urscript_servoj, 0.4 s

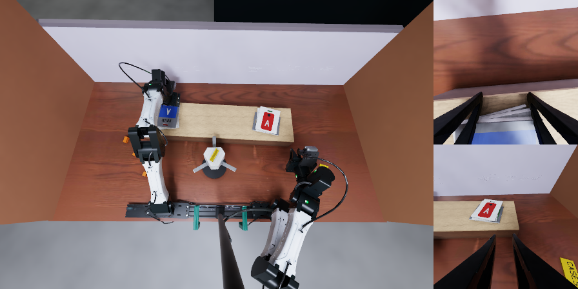R joints -31 28 24 -20 -26 -12, 247 -314 206, 93 -5 -37, -5 -100 1, 27. L joints 6 138 124 -54 6 9, 561 271 94, 40 -8 -91, -12 -99 3, 69. Camera 23 32 896, 34 -1 -94, 1 -100 1
servoj([-0.5358, 0.4953, 0.4240, -0.3521, -0.4566, -0.2072]) # right
rq_move(184) # right
servoj([0.1123, 2.4005, 2.1712, -0.9429, 0.1098, 0.1629]) # left
rq_move(75) # left

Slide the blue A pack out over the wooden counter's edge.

rq_move(183) # right
servoj([0.1132, 2.3614, 2.1406, -0.9349, 0.0937, 0.1623]) # left
rq_move(73) # left
